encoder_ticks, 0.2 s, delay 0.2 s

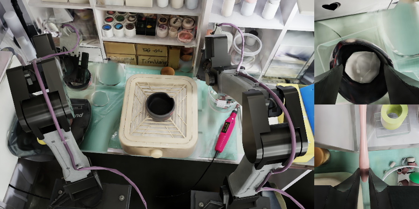R joints 14 93 54 -2 8 18, 416 -113 98, 76 4 -65, -7 -99 -14, 13. L joints 25 102 57 -4 25 25, 405 325 58, 72 -13 -68, -17 -98 1, 65. Camera -199 -4 863, 53 4 -85, 8 -100 0
2204,3103,2662,2028,2139,2249,13,2334,3209,2694,2006,2335,2336,65

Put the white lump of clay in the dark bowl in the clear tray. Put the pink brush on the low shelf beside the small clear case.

2197,3095,2611,2066,2140,2247,0,2334,3209,2694,2006,2335,2336,67
